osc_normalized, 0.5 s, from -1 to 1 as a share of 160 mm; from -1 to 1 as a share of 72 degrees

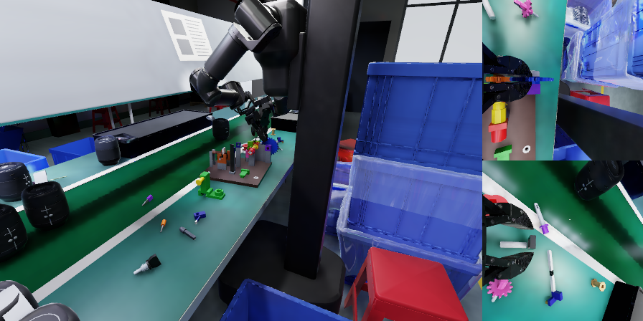R 208 -357 97, 34 -45 -82, -84 -55 -4, 45. L 83 -147 139, -53 -7 -84, -11 99 -2, 8. Camera -341 1039 533, 40 -83 -38, -90 -43 0

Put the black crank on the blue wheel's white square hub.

[-0.061, 0.052, -0.103, 0.032, 0.056, -0.043, 0.13, 0.000, 0.000, 0.000, 0.000, 0.000, 0.000, 1.00]
